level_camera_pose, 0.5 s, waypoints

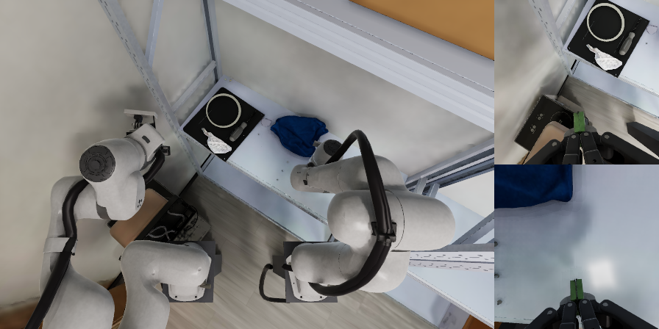R 297 1114 329, 0 100 -1, 96 0 -28, 2. L -282 762 320, -1 89 46, 100 1 1, 0. Camera 1161, 1 94 33, 100 -1 0
R574779332500600499596500472002 L429691330499589546600501501000

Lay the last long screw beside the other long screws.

R598779329500600499596499471000
